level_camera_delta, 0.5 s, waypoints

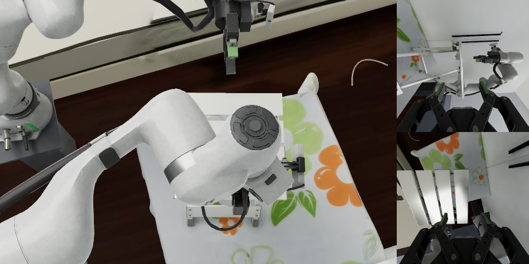R 79 965 191, 0 100 -2, 0 -2 -100, 90. L 82 1057 490, 3 1 -100, -2 -100 -1, 91. Camera 1439, 0 96 29, 100 0 0

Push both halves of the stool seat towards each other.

R500500500500500500501 L497503501500504502500
